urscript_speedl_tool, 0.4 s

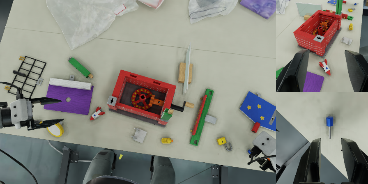R 388 785 -14, -10 99 12, 75 0 67, 25. L -214 638 108, 92 35 20, 19 6 -98, 45. Camera 837, 0 97 24, 100 0 0

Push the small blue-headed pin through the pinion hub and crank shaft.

speedl(in_tool([0.001, 0.000, 0.001, 0.00, 0.00, 0.00]), a=5) # right
rq_move(179) # right
speedl(in_tool([-0.013, -0.017, -0.024, 0.13, 0.22, -0.08]), a=5) # left
rq_move(119) # left
